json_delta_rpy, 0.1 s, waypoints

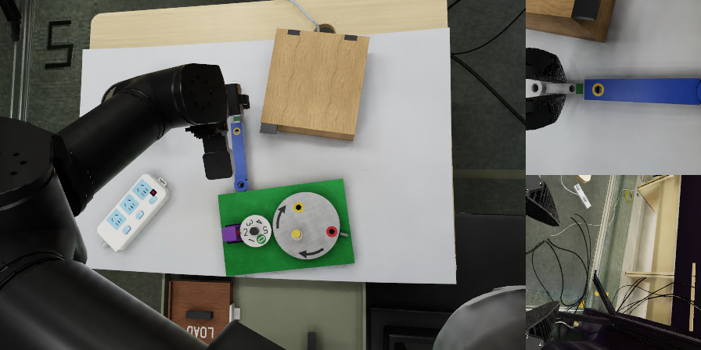R 486 -335 195, 79 22 -57, 27 -96 0, 92. L 381 424 16, 23 2 -97, -11 99 0, 13. Camera 147 216 865, 10 17 -98, 3 -99 -17

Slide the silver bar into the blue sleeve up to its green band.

{"left": {"position": {"x": -5.1, "y": 0.5, "z": -1.0}, "rotation": {"roll": 0.2, "pitch": 0.4, "yaw": -0.1}, "grip": 0.00}}
